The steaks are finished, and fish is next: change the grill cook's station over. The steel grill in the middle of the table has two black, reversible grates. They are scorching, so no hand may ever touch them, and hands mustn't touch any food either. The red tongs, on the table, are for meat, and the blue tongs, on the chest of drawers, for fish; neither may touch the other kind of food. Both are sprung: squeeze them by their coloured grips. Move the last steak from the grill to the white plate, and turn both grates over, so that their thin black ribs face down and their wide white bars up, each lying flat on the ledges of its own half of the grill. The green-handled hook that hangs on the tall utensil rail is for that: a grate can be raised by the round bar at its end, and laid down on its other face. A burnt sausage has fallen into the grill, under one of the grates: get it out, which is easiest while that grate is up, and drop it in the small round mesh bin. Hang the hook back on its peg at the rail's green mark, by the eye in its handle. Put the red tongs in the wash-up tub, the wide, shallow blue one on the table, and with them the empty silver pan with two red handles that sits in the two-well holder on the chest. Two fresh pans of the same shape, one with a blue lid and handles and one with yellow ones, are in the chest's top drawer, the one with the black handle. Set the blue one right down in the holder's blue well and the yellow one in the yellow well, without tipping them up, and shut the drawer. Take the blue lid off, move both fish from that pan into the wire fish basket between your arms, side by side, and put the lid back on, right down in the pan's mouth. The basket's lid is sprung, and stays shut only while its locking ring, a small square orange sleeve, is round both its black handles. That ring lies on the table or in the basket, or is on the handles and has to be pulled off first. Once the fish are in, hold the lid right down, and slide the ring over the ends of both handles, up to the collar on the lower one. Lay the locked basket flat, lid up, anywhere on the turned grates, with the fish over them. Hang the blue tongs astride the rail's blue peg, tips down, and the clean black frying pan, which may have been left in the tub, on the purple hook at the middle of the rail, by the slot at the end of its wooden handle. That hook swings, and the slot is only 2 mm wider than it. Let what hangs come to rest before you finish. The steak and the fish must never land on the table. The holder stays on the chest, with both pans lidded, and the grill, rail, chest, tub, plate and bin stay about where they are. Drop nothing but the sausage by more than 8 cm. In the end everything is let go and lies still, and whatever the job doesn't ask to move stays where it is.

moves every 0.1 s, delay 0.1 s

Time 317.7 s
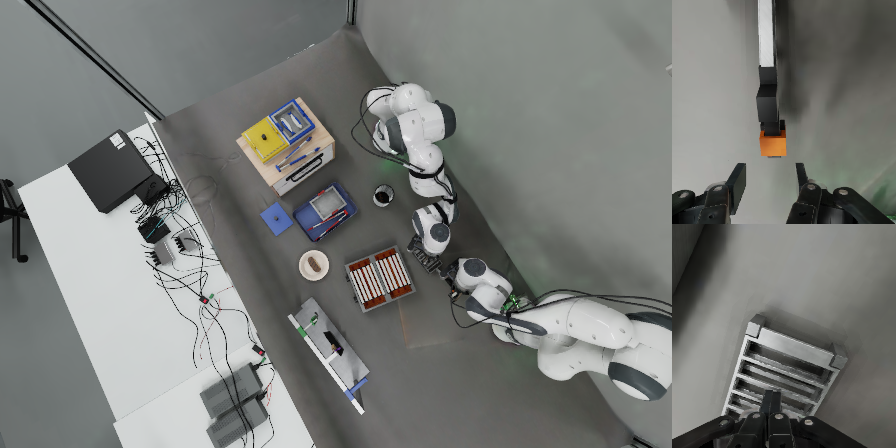C580 R606864272518597481551507586000e562726366 L635851233520594472580500560042e690702204

R498511504 L496522508
R498511503 L496523506
R498511504 L495522505
R498511503 L495522503
R498511503 L495522501
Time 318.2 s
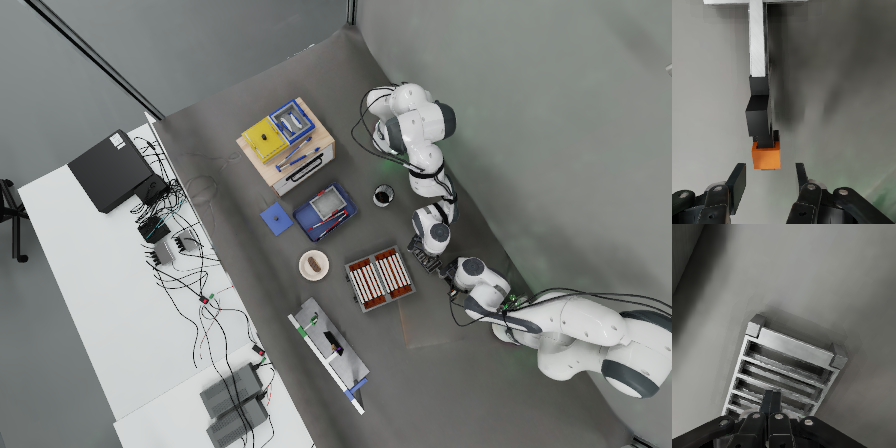C580 R606864272518597481551507586000e562726366 L636854235521594473580499560042e687703205

R498511504 L495522500
R498511503 L494520500
R498511504 L494517500
R498511504 L494515500
R498511503 L493513500
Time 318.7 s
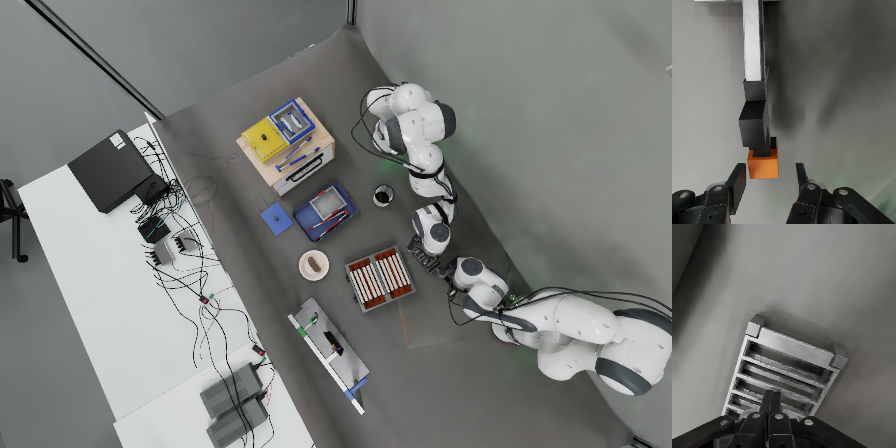C580 R606864272518597481551507586000e562726366 L636856235522594473580499560042e684703206

R498511504 L493513500
R498511504 L493513500
R498511503 L493513500
R498511504 L493513500
R498511503 L493513500
R498511503 L496512501
R498511503 L498510502
R498511504 L499506503
